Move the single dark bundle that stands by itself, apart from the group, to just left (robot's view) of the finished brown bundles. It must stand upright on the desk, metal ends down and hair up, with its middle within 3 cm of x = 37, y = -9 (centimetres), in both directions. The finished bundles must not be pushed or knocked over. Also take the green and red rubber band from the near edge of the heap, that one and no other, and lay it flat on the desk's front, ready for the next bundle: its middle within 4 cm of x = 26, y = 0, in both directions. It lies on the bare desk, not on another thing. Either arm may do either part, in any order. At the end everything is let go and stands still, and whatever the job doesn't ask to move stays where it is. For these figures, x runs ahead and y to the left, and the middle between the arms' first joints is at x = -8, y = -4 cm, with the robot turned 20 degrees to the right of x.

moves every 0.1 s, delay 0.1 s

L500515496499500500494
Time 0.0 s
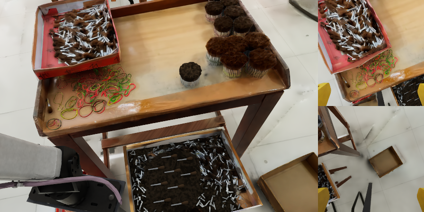C556 R615556314506589544599502484094 L442553349508587549598502481093

L500529492498501500494
L500533490497501500500
L501532488499502500492
L501532489500502501492
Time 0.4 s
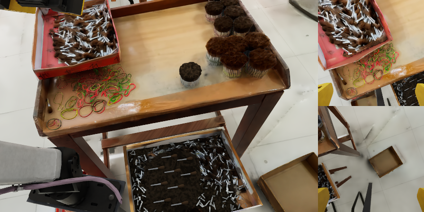C556 R615556314506589544599502484094 L442564346508589545598501480085

L501535488499503501500
L501522492
L500523492500502500492
L501527493501502500492
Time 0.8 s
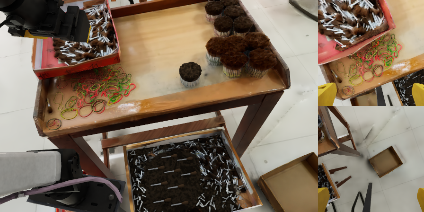C556 R615556314506589544599502484094 L442575343508590542598501479077

L501535489499502500500
L501523492
L501523493499502500492
L500526494500503500492
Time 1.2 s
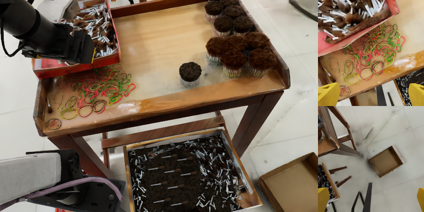C556 R615556314506589544599502484094 L442586339508592539598500478070

L501536490499503500500
L501525493
L501524493500502500493
L500526494500502500493
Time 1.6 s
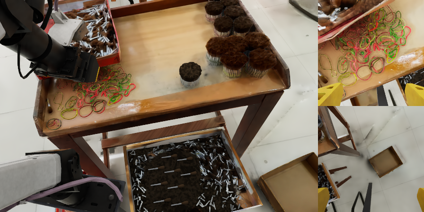C556 R615556314506589544599502484094 L442597336508593536597500476063

L500532491
L500525493499502500500
L500519495500502500492
L500515497501502500492
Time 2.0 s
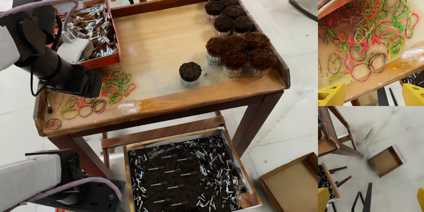C556 R615556314506589544599502484094 L442608333509594532597500475056

L500515497
L500513497
L500510499501501500500
L500507500
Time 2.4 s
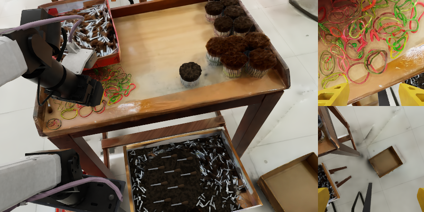C556 R615556314506589544599502484094 L442614331509595531597500474052

L500506501
L500507500
L500507499
L500507500500501500500
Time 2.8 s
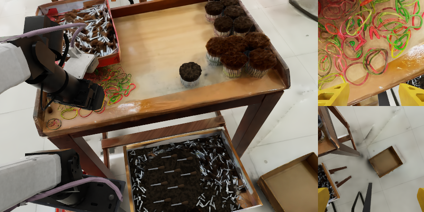C556 R615556314506589544599502484094 L442617330509595531597500474052

L500503501
L500501502
L500500502
L500500502
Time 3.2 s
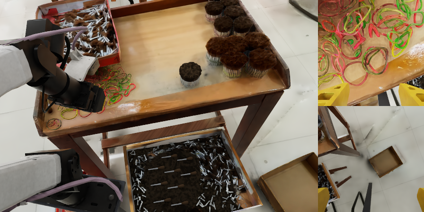C556 R615556314506589544599502484094 L442617330509595530597500474052

L500500502
L500500502
hold
hold
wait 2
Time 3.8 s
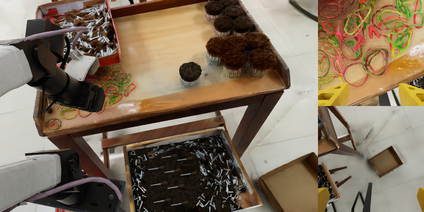C556 R615556314506589544599502484094 L442617330509595531596500473052

L501509503
L502516505
L503520503
L504517501
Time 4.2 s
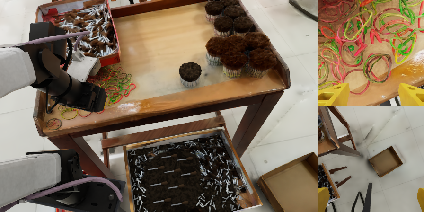C556 R615556314506589544599502484094 L442621332509594532596500473052

L503513502
L503510502
L502509502
L502509502
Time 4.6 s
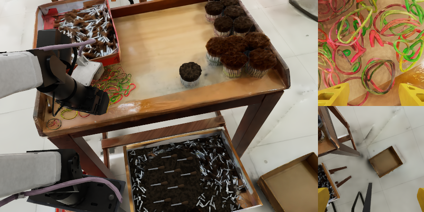C556 R615556314506589544599502484094 L443625333509594532596500473052

L502508502
L503508501
L503506501
L502504500
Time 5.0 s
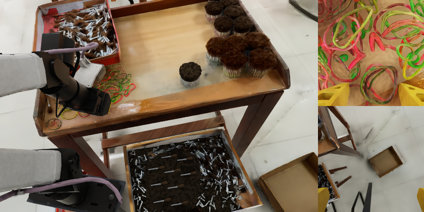C556 R615556314506589544599502484094 L443628334509595531596500473052

L501502499
hold
L501501499
hold
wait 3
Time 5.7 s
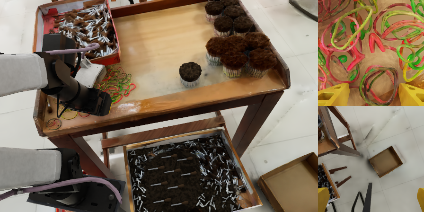C556 R615556314506589544599502484094 L443628334508595531596500474052

hold
hold
hold
hold
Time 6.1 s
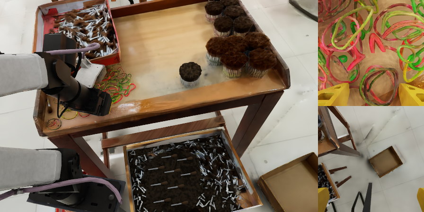C556 R615556314506589544599502484094 L443628334508595531597500474052

hold
L503501499500500499493
L504501498500500499493
L504501498500500499482
L504501498500501498485
L505501497499501498492
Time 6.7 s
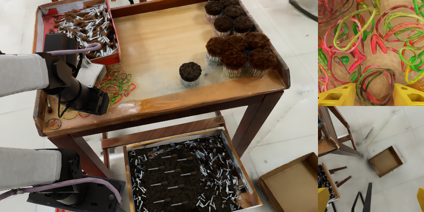C556 R615556314506589544599502484094 L443628335506594532597502475033

L505501497
L505501497
L505501497
L504496497
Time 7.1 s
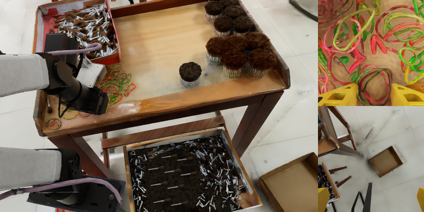C556 R615556314506589544599502484094 L443628335506594532597502475033

L504491497
L508476501
L511463506
L506463517506499500500
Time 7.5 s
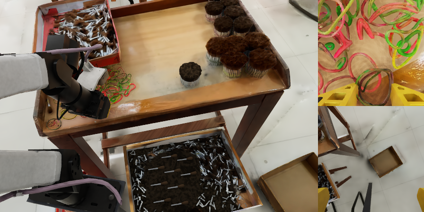C556 R615556314506589544599502484094 L447625328511597523596496472033

L499469526511497501500
L495479520509497502500
L494483517507498503500
L494483517507498503500
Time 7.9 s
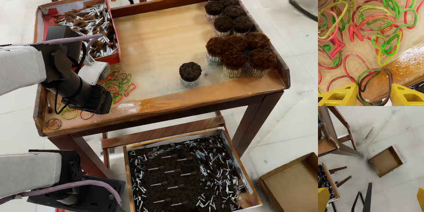C556 R615556314506589544599502484094 L448623330512596526596495473033

L494484517507498503500
L494486514506499503500
L494491509504499503500
L495495505503499503500
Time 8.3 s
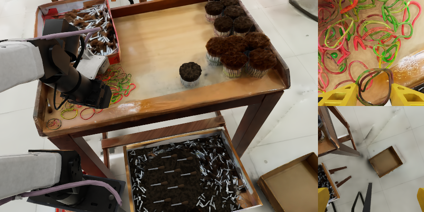C556 R615556314506589544599502484094 L448619334512595530596497473033

L497498502
L498500501
hold
hold
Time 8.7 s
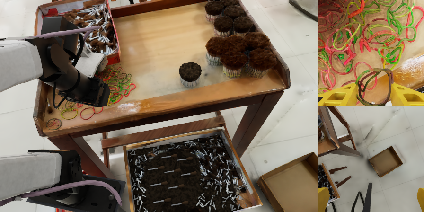C556 R615556314506589544599502484094 L447619334509595531596499474033

hold
hold
hold
hold
